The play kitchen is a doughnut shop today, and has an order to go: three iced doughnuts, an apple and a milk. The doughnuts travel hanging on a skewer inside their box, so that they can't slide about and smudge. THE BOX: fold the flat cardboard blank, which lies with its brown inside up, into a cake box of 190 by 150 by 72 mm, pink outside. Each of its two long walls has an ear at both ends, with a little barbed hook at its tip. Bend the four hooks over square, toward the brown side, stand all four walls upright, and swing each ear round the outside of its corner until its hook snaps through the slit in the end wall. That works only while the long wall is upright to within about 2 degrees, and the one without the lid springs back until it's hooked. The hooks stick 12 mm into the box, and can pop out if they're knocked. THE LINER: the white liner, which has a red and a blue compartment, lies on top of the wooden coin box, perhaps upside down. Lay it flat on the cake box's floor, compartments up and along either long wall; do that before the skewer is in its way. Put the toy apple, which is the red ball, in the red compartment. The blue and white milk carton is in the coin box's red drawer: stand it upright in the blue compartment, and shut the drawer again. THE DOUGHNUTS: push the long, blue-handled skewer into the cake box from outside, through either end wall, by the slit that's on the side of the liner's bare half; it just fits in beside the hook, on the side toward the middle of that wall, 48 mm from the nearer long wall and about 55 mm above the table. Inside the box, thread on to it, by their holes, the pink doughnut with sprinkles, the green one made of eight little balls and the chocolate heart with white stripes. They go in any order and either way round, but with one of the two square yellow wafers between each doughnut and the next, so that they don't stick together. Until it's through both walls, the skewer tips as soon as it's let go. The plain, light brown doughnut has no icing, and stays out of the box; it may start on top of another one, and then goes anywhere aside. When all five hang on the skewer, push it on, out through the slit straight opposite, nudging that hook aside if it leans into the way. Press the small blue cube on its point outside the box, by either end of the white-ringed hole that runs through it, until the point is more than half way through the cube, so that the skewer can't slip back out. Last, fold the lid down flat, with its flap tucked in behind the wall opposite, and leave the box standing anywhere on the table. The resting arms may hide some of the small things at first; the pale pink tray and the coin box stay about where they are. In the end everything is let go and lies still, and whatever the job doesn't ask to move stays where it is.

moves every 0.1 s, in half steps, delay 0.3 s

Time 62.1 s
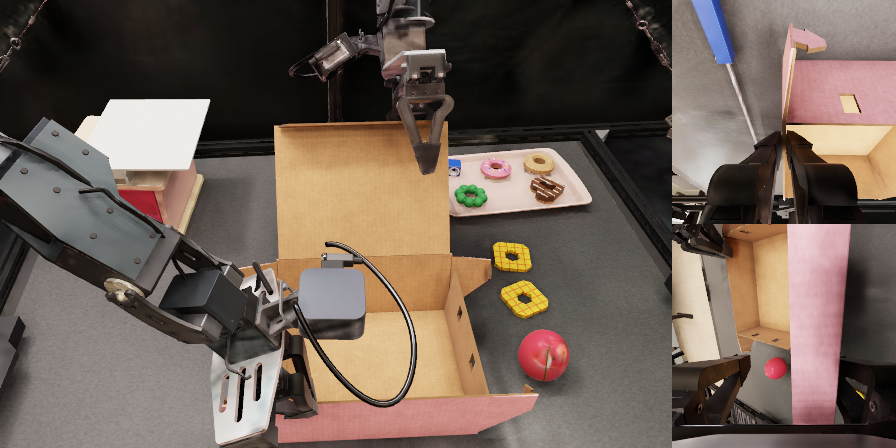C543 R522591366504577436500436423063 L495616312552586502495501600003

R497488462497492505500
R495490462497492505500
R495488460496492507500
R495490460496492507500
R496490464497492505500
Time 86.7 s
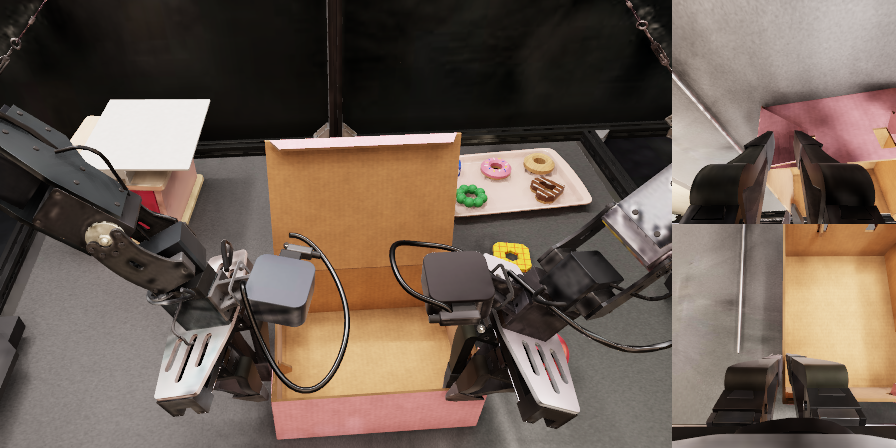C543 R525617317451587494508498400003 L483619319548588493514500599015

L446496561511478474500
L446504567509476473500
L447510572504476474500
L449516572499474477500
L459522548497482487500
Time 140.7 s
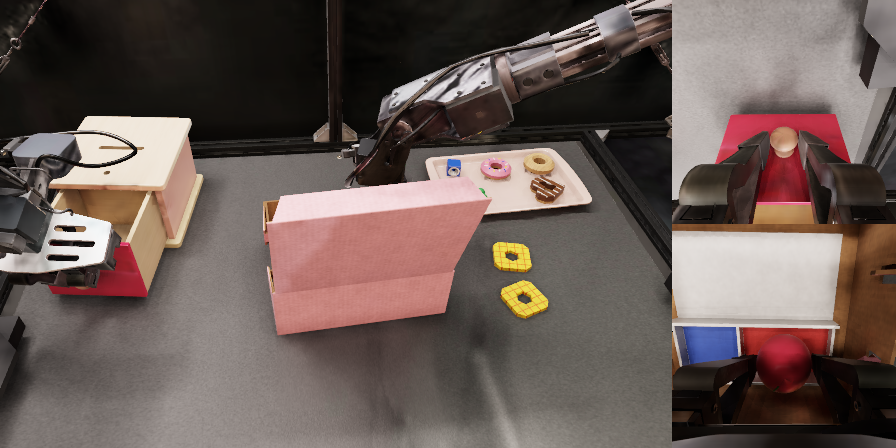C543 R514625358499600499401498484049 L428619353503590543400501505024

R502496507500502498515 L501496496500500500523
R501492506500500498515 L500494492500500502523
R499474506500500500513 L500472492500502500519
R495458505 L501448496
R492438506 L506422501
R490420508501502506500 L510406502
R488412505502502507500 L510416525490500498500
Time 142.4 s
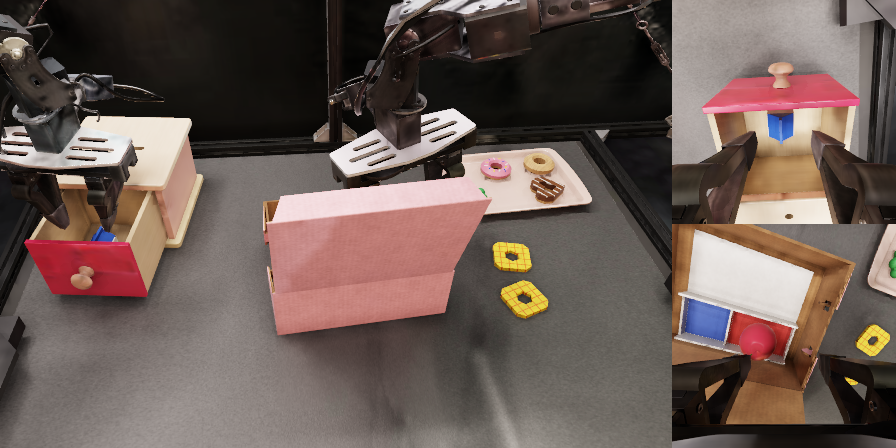C543 R520606364509600500412508453062 L429610366500599510400499509045

R511490531499460494500 L499516506
R513494532499458494500 L501500506
R513496532502458492500 L501496506
R515496530502458492500 L501496506
R515498530500458492500 L501496506
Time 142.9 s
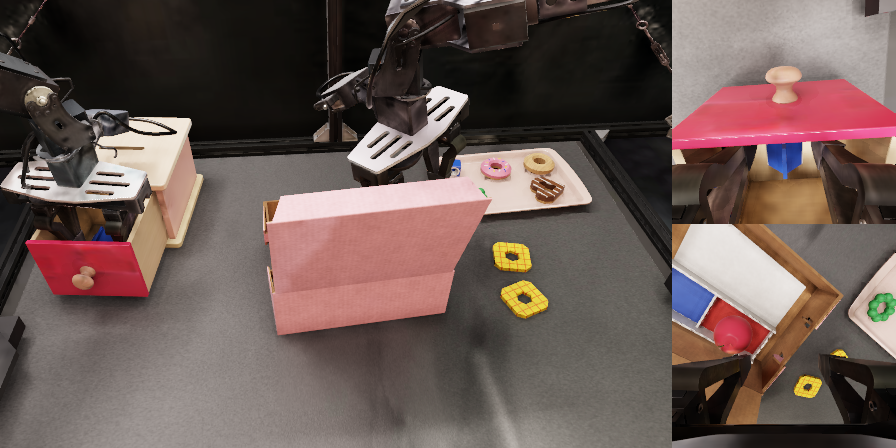C543 R524605370515599503434512426062 L429621366501599510400500510045

R518500529500460490500 L501496506
R520502530500460490500 L501496506
R522504528500458490500 L501496504
R521504530500458490500 L501496502
R520500530502458492500 L501496502
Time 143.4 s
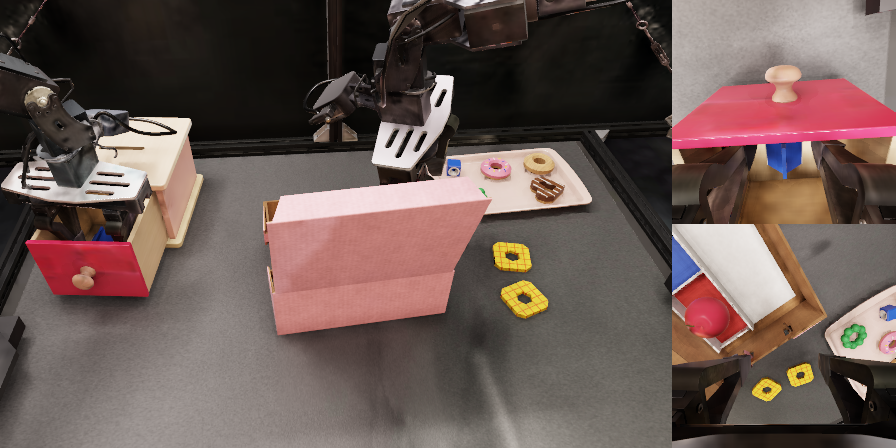C543 R527605376519598509463516408062 L429621366501599510400500510045

R518498529502458492500 L501496502
R518498529502458492500
R518498529500460492500
R520500530499460494500
R520500530499458494500
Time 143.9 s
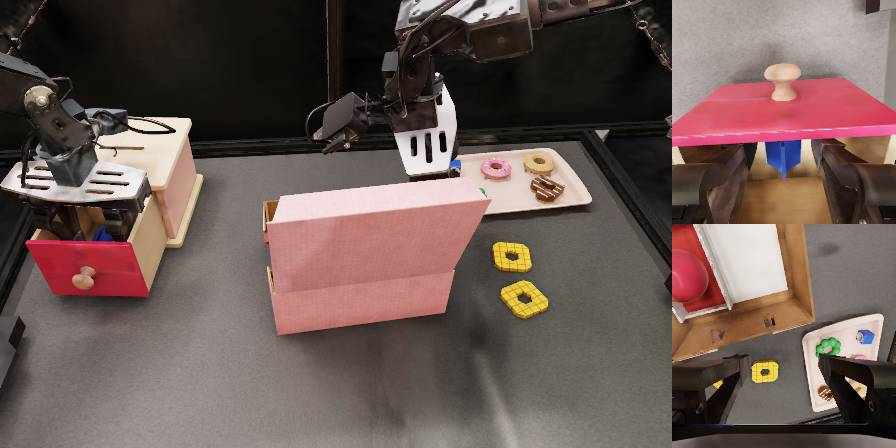C543 R531607381524596517498518402062 L429621367501599511400500509045

R518500529501458494500
R518500529502458492500
R518502529502458492500
R518504527500458492500
R518502527500458492500
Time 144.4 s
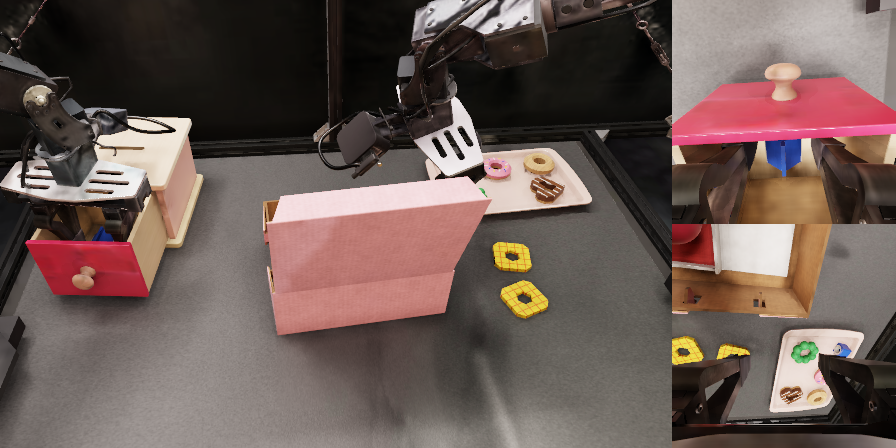C543 R535608387524594524532516407062 L429621367501599511400500509045

R518504527500460492500
R518504527502460492500
R520506528500458492500
R518506527500458492500
R518508527500458492500
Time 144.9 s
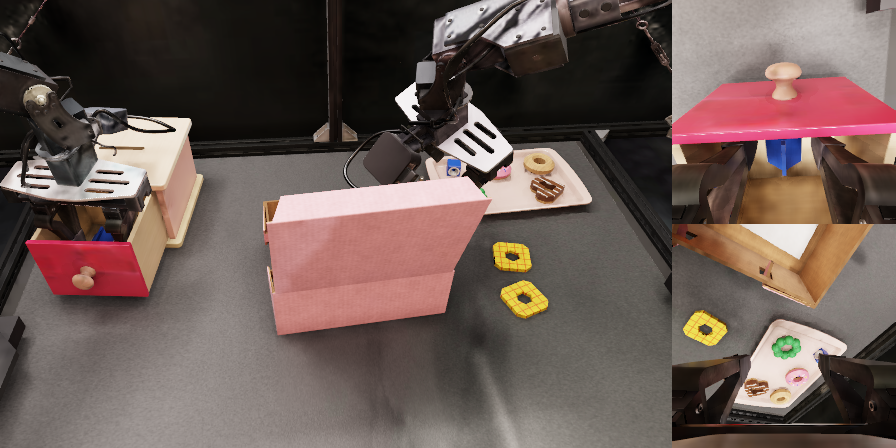C543 R539610392521592532563512423062 L429621367501599511400500509045

R516508527502458492500
R517510525500458492500
R519510525500458492500
R519512525500460492500
R514506518501474494500
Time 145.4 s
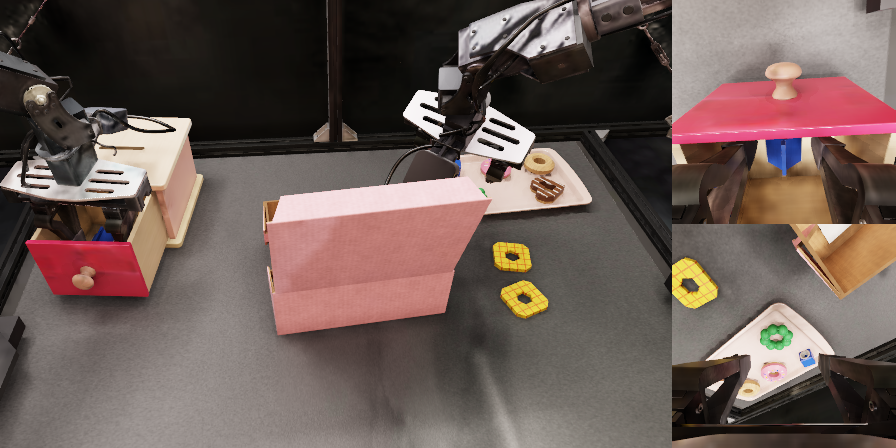C543 R542613397516591538586506449062 L429621367501599511400500509045

R511508513501482496500
R509508513500486498500
R511510513499486498500
R511508513499490498500
R510506511500492498500
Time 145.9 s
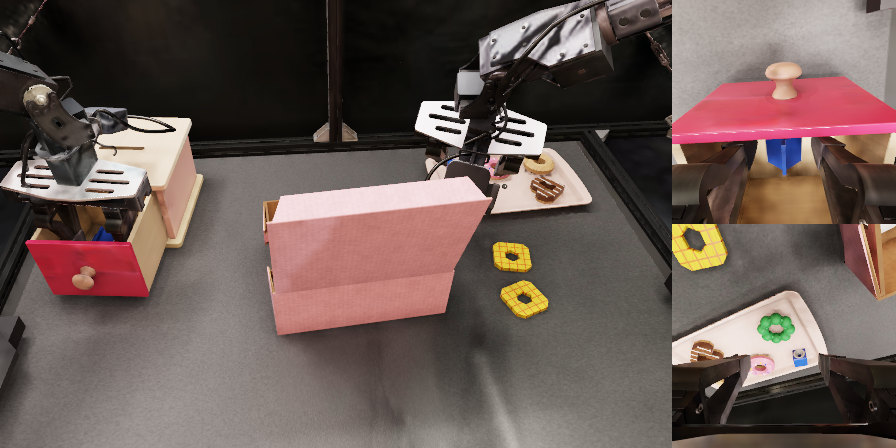C543 R545615401511590542595502470062 L429620367501599511400500509045

R508506510500490498500
R510506511499490498500
R510506511499492498500
R507504506
R503502503
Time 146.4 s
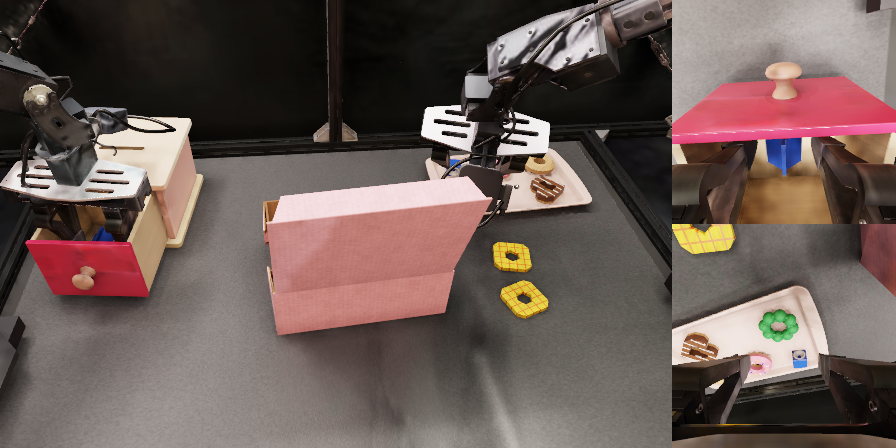C543 R546617403509590543598500478062 L429620367501599511400500509045

hold
hold
hold
L500500500500500500460
L500500500500500500460
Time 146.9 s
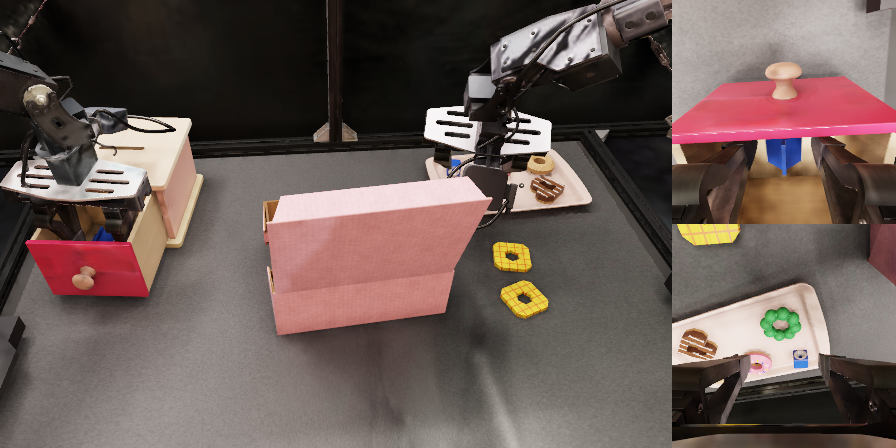C543 R547617404508590543598500481062 L429620367501599511400500509045

L500500500500500500468
L500500500500500500472
L500500500500500500472
L500500502500500500472
L498472501
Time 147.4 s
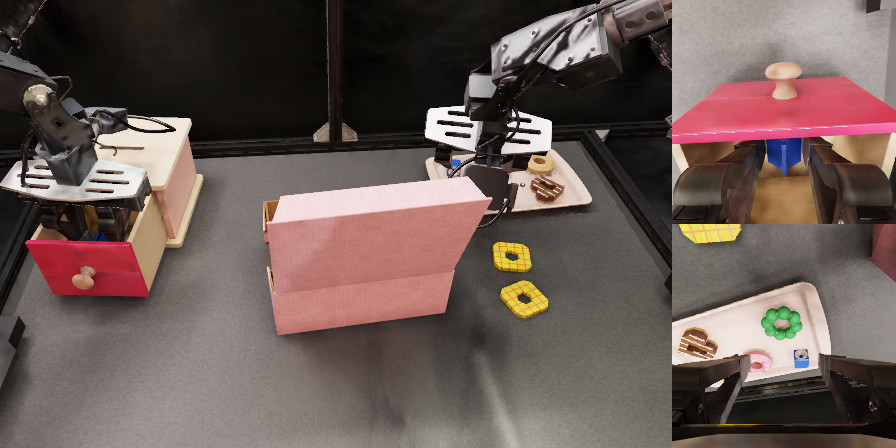C543 R547618404509590543598500481062 L429620367501599511400500509028

L500442500
L501422502
L502418500
L517414498
L530414495500500498490
L554430491500498498490
L569446488500494498490
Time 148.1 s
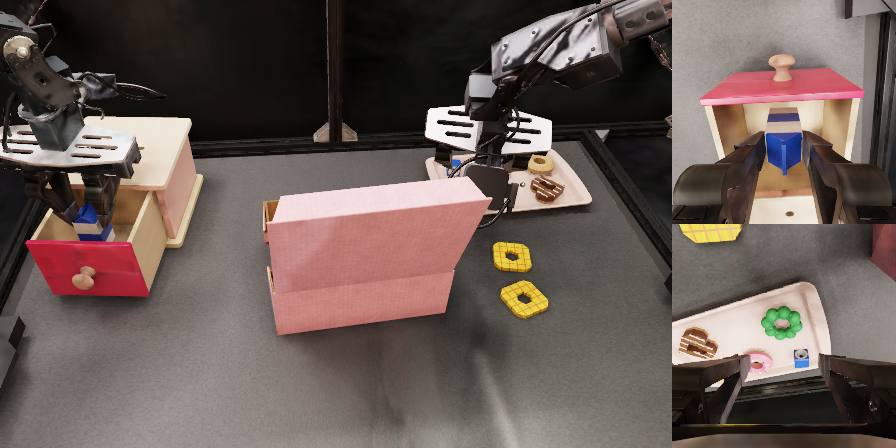C543 R547617404509590543598500481062 L429608367501599511400500508028

L578460486500494500490
L581472487500494500490
L584480486500494500490
L584484486500494500490
L558490492
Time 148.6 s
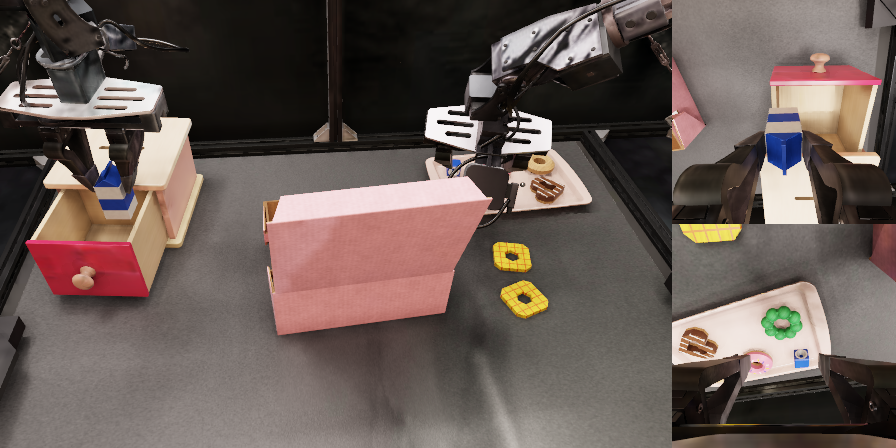C543 R547617404509590543598500481062 L441594365501599511400501503028

L558496492500496500490
L568500490502494500490
L581504487500492500490
L561502488
L558508490500496500490
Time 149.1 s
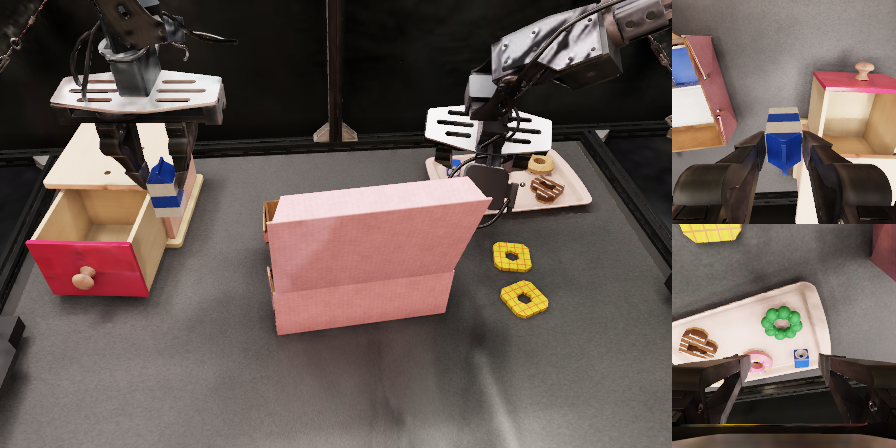C543 R547617404509590543598500481062 L456592363501599511400501498028

L567512488500494500490
L580516485500494500490
L557510487
L556516489502496500490
L564524491502494500490
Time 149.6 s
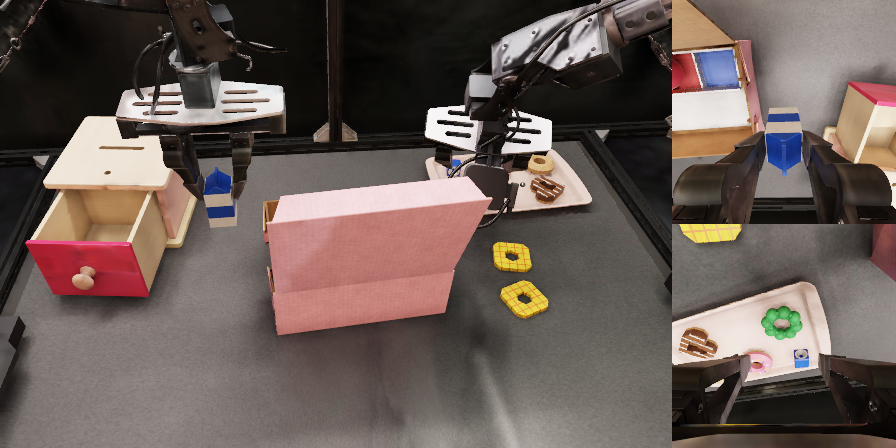C543 R547617404509590543598500481062 L471594361500599511400501492028

L576532484500494500490
L555518487
L550526490500496498490
L554538489
L565548487500496498490
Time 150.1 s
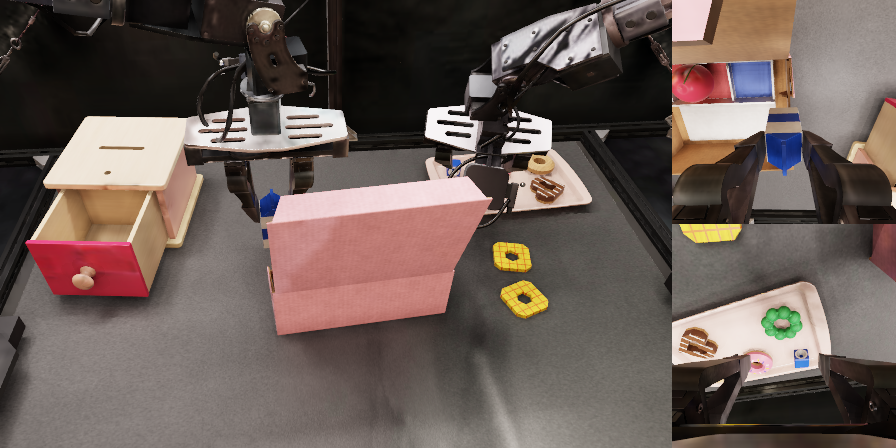C543 R547617404509590543598500481062 L484600358498599511401500488028

L546530489
L525534492
L511540497
L504536499
L499536496
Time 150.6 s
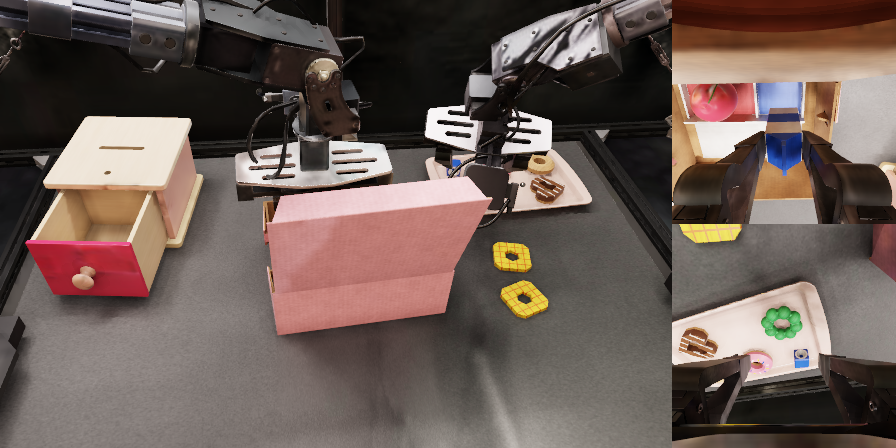C543 R547617404509590543598500481062 L494608357498599511401499485028

L495534495
L495532495
L497526495
L497520497
L495516497
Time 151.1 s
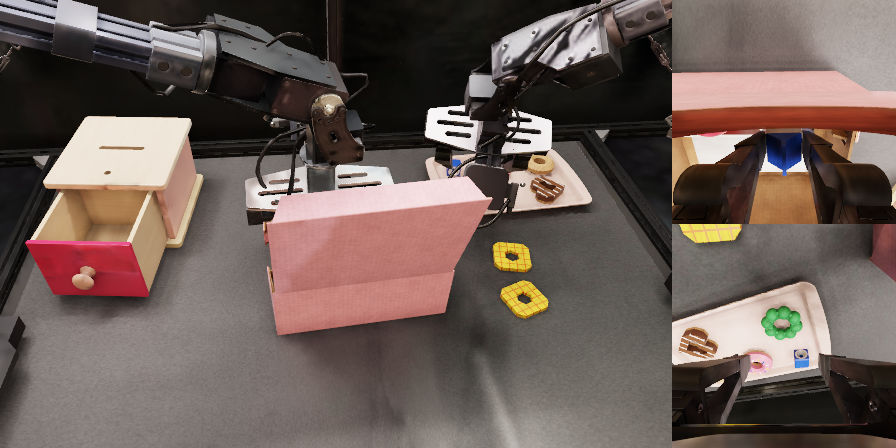C543 R547617404509590543598500481062 L496616357499599511401501485028

L495516497
L495518497
L495518497
L495514497
L497508497
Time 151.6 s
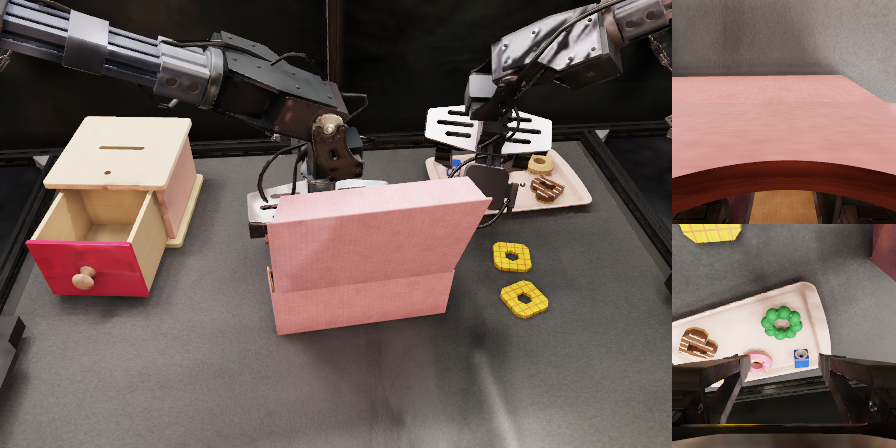C543 R547617404509590543598500481062 L496620357499599511401501485028

L497502497
L495502497
L495500497
L495500497
hold
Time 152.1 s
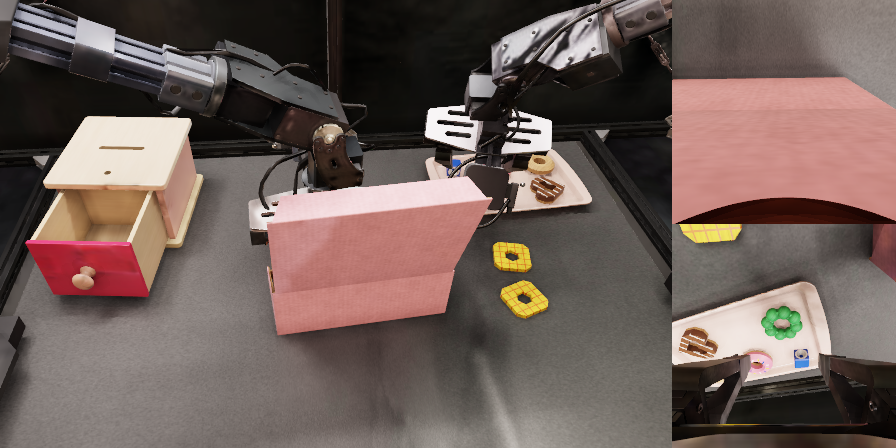C543 R547617404509590543598500481062 L496622357499599511401501485028

L497498497
hold
hold
hold
hold
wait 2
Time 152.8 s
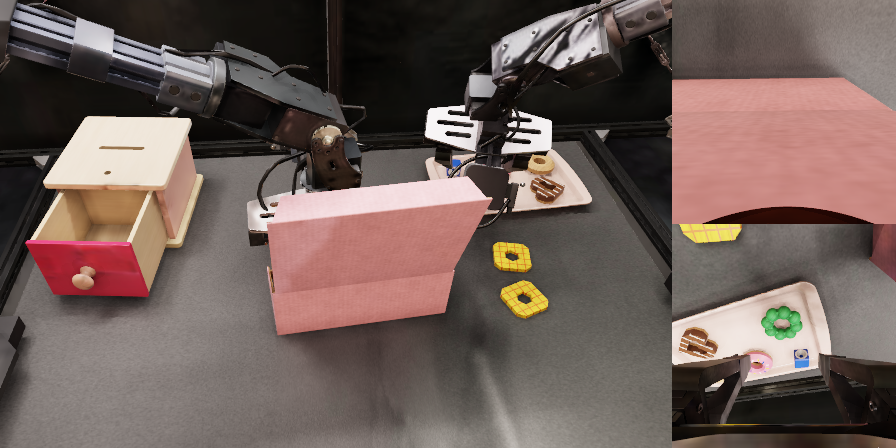C543 R547617404509590543598500481062 L495623356499599511401501485028

L500492500500500498514
L500486498500500498512
L502460499500500498511
L504432501
L510410502
L512400503
L484422496503502497500
L455446491503506497500
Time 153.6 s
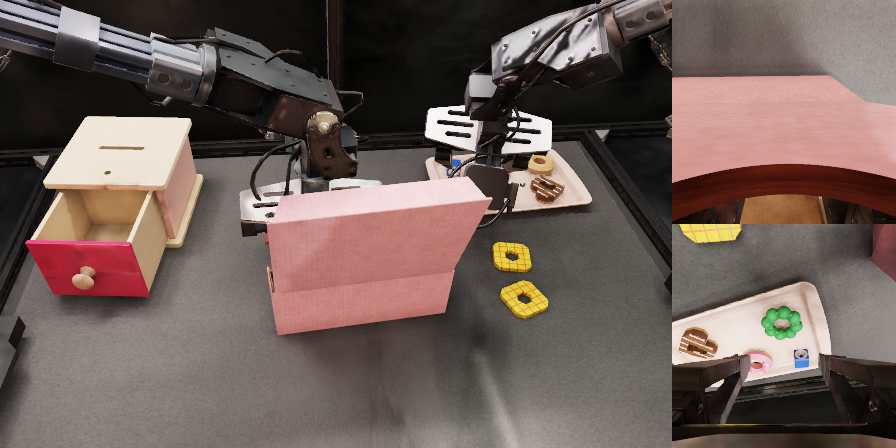C543 R547617404509590543598500481062 L494617356497599511401499485039

L439466489503508497500
L431482489505508497500
L426490490505508497500
L426496490505510497500
L426500492504510499500
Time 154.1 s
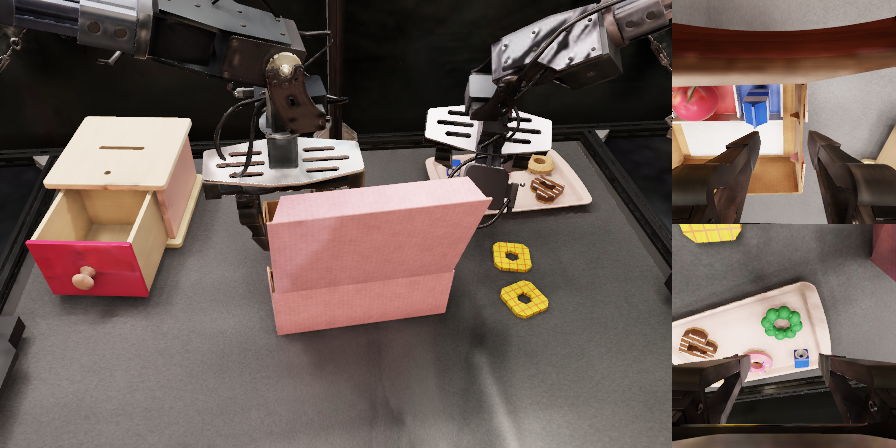C543 R547617404509590543598500481062 L485605354498599512401500486039

L424504492504508499500
L424506492504508499500
L424508492506508499500
L421510493506508501500
L425512494504508501500
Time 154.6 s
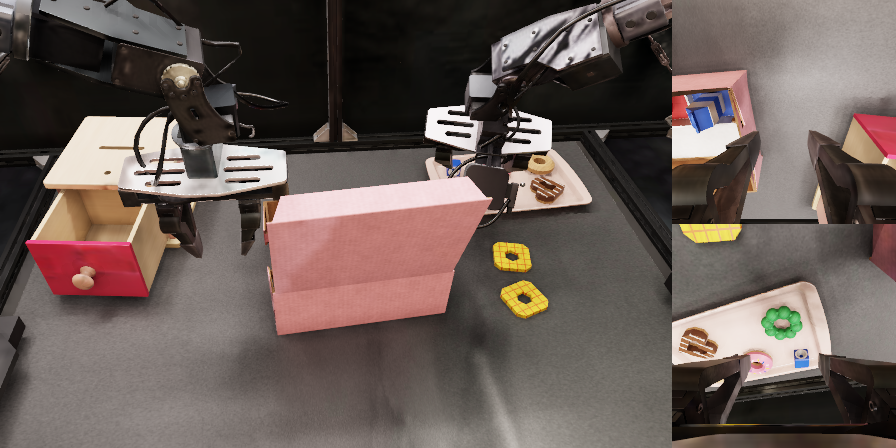C543 R547617404509590543598500481062 L468604350499599515400501493039

L424516492504508501500
L423518494504508501500
L423520494504508501500
L427530496503508503500
L429542497503506503500
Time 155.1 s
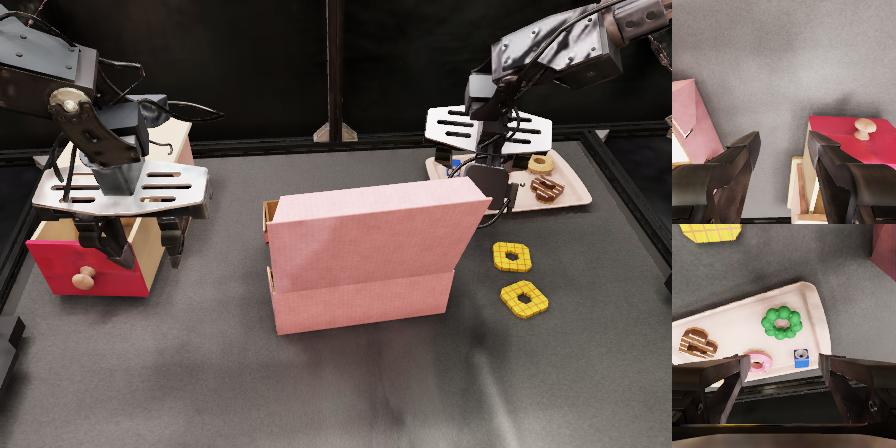C543 R547617404509590543598500481062 L451606347501598519400501499039

L446538501503504503500
L469550507
L483566512
L493552537
L497530561
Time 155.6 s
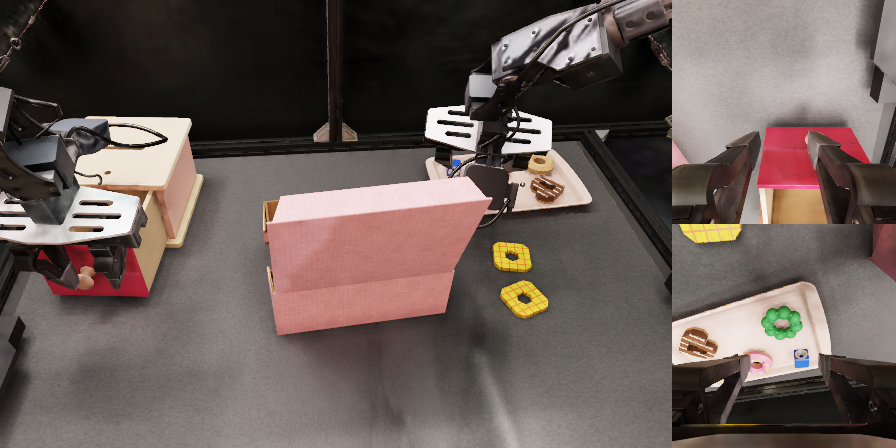C543 R547617404509590543598500481062 L436612346502598522400502503039

L498514574
L505506580
L508502578
L509502572
L510502558
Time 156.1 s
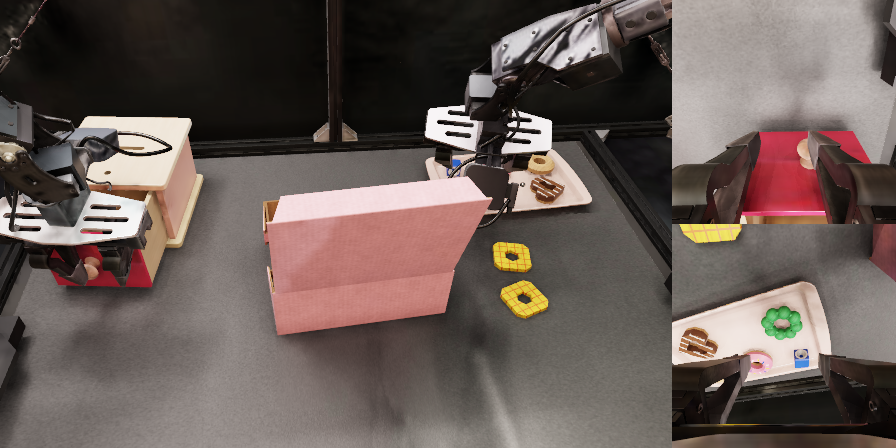C543 R547617404509590543598500481062 L434619355502598522400501505039

L511502548
L510502544
L509504539
L508504535
L507504529
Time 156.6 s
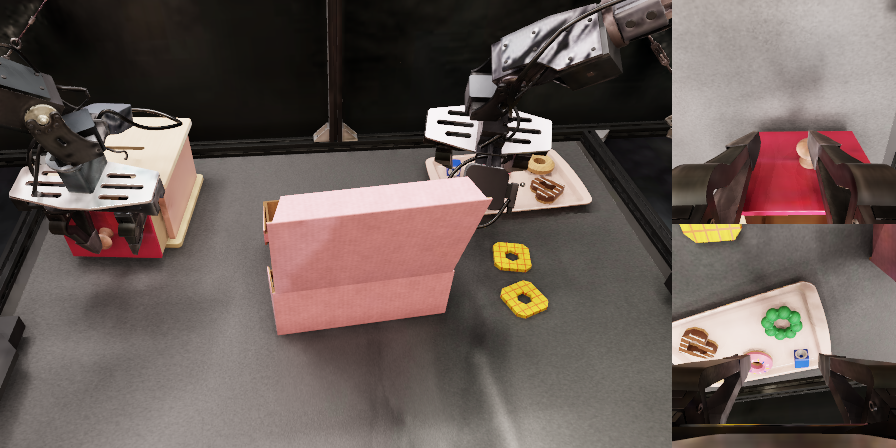C543 R547617404509590543598500481062 L434619366501598522400500504039

L508502527
L508502527
L507502529
L507502529
L507504522
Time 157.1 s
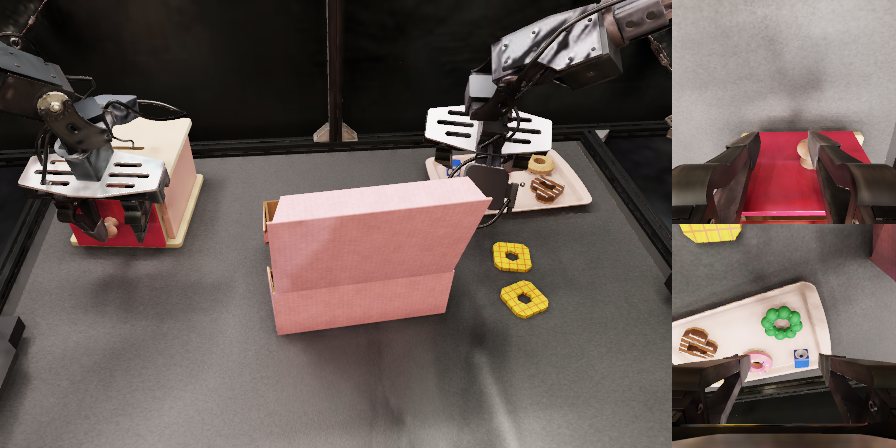C543 R547617404509590543598500481062 L435619371501598522400500504039

L504504517
L507504514
L505502514
L505502514
L505502514
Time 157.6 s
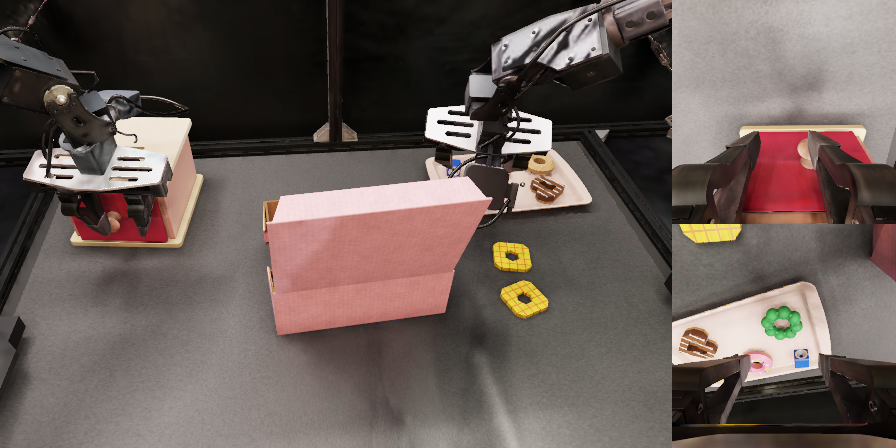C543 R547617404509590543598500481062 L435619373501598522400500504039

L504502509
L503502505
hold
hold
hold
hold
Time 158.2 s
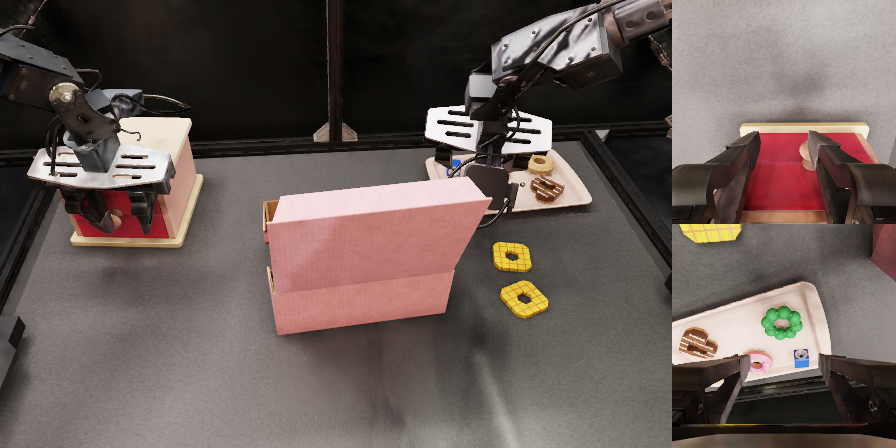C543 R547617404509590543598500481062 L435619375501598521400500503039

L500484490
L499468477
L508472450500512500500
L520484427498522501500
L517496432497520503500
L512504427495526505500
L510506424494534507500
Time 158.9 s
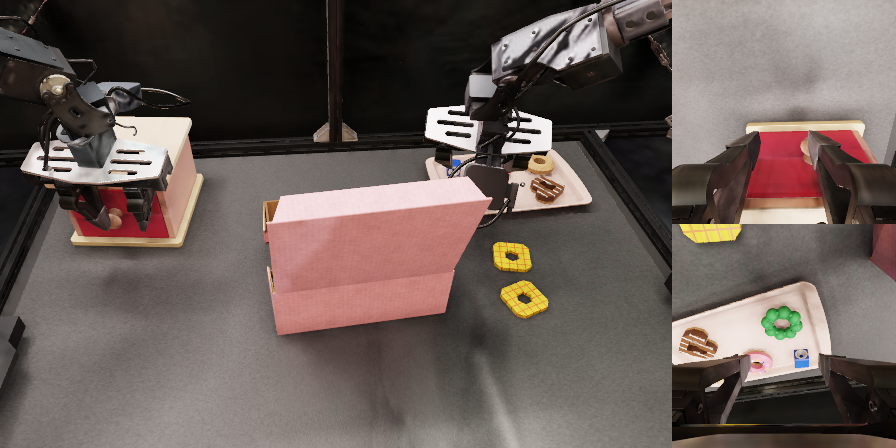C543 R547617404509590543598500481062 L437615371502598522400500508039

L515508415492542506500
L516508411492544506500
L514510411492544506500
L513510413494544507500
L513510415494544509500
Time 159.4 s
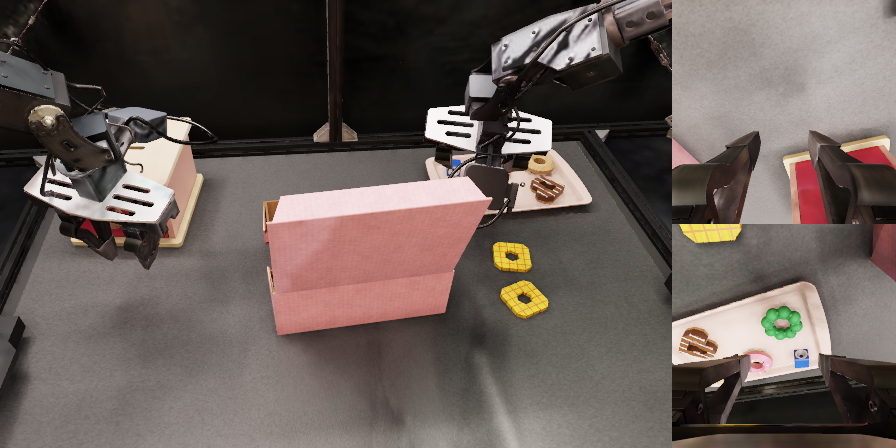C543 R547617404509590543598500481062 L442615356505598519405499532039

L513510415494546509500
L510514416494544509500
L512512417494544509500
L514512417494544509500
L518508418494544509500
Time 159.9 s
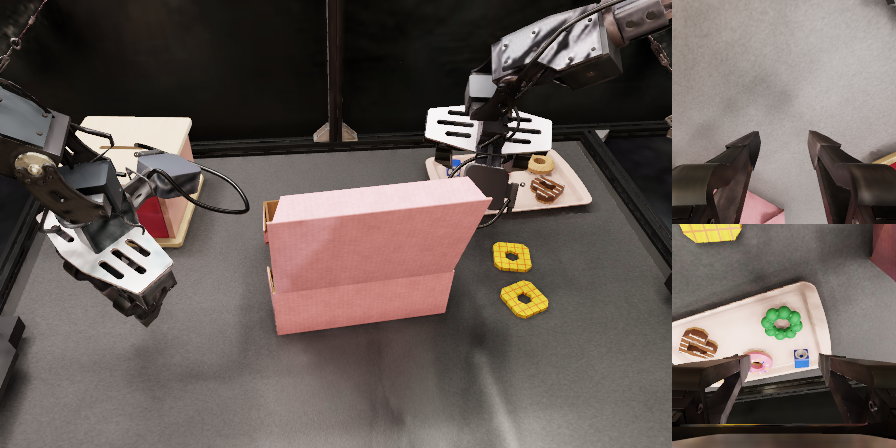C543 R547617404509590543598500481062 L447616339507599513422497562039

L518508418494544507500
L518508418494544507500
L518508418494544507500
L518508418494544507500
L516508417494544507500
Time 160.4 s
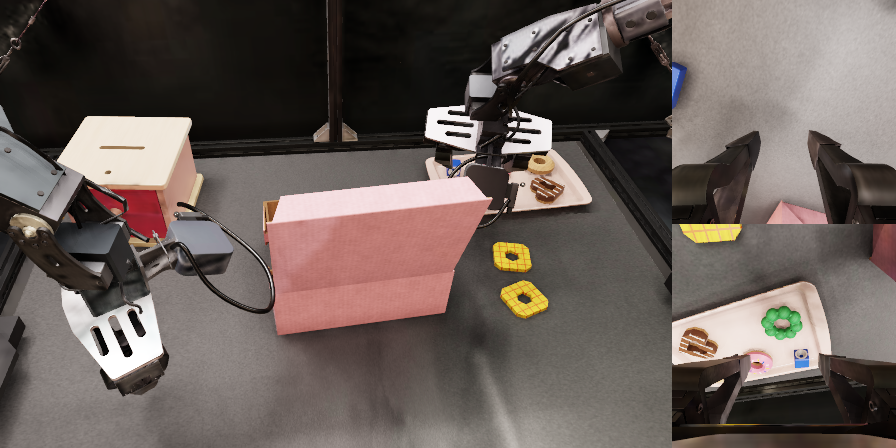C543 R547617404509590543598500481062 L452618321506600507447497585039

L516510417494544507500
L516512419494538507500
L514512425495528505500
L509512436497522505500
L504508460497514503500
